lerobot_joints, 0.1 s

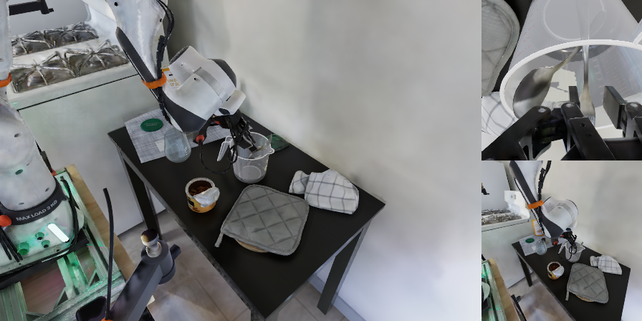R joints 10 21 -29 -130 -100 181 119, 564 -125 119, 45 -28 -85, 54 84 1, 25. Camera 86 -670 691, 47 59 -66, 78 -63 -1
{"j1.pos": 10.0, "j2.pos": 20.6, "j3.pos": -28.9, "j4.pos": -129.9, "j5.pos": -99.9, "j6.pos": 180.8, "j7.pos": 118.5, "grip.pos": 30}

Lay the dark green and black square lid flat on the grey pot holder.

{"j1.pos": 11.5, "j2.pos": 12.2, "j3.pos": -29.6, "j4.pos": -137.6, "j5.pos": -81.3, "j6.pos": 177.5, "j7.pos": 97.4, "grip.pos": 30}
